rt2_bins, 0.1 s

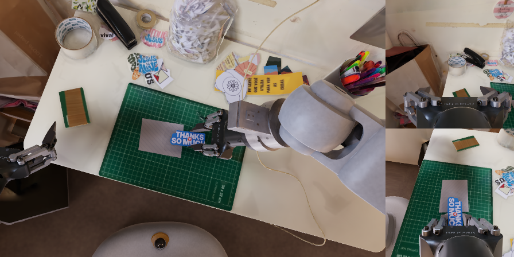R 412 -68 48, 6 49 -87, 99 -12 0, 31. L 431 231 157, 82 -9 -56, -13 -99 -3, 102. Camera 303 2 700, 20 -11 -97, -2 -99 11

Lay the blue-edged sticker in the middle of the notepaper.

0 129 132 126 127 128 127 205 128 128 128 128 128 128 0
